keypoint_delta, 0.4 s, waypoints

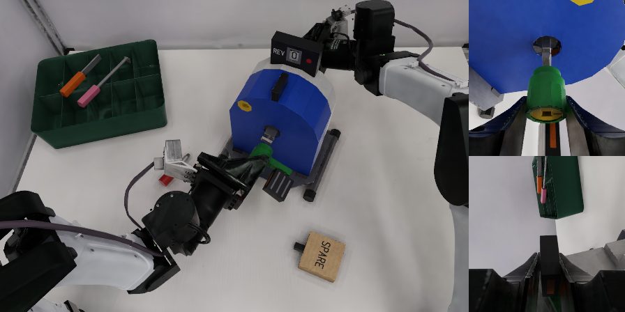R 60 532 529, -87 26 42, 23 97 -11, 19. L 9 545 298, 51 3 86, 24 -97 -10, 36. Camera 703, -5 86 50, 100 5 0

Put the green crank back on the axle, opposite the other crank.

R500500500499496501501505499 L502500504488533506505463498
